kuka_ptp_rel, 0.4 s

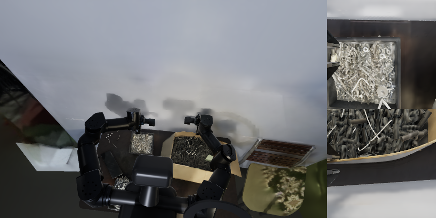R joints -57 -30 66 -59 21 29 78, 559 -284 142, -2 0 -100, 100 -9 -2, 16. L joints -85 31 -108 -86 29 55 -52, 504 176 167, 0 0 -100, -100 -6 0, 23. Camera -82 -44 1357, 57 4 -82, 11 -99 3

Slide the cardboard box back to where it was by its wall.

R: PTP_REL {A1 -0.75, A2 1.05, A3 0.10, A4 2.45, A5 -0.10, A6 -1.16, A7 -0.19}
R: GRIP(13.0)
L: GRIP(23.6)
